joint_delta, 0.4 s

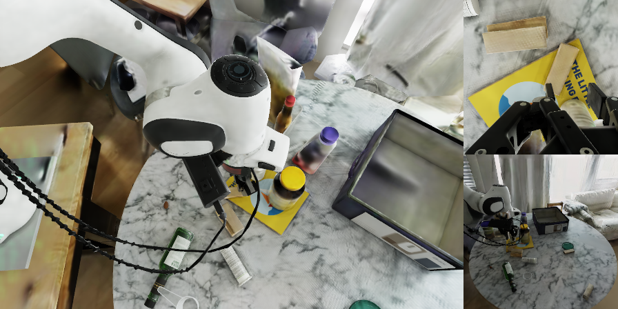R joints 0 21 1 -119 -1 143 -22, 593 2 94, 0 -2 -100, -38 92 -2, 41. Camera 561 -215 661, 4 45 -89, 100 -7 0

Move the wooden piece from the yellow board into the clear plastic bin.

R519537481506520530612501
